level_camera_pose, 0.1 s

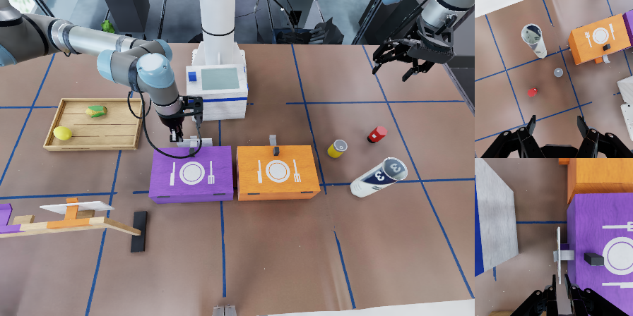R -172 684 407, 0 100 0, 8 0 -100, 22. L 487 477 518, 0 100 0, -96 0 29, 87. Camera 793, 4 90 43, 100 -5 0
R457671352500600500508500400022 L622619379500600500404500529087

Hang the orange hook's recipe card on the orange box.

R452657345500600500507500400026 L622619379500600500404500529088
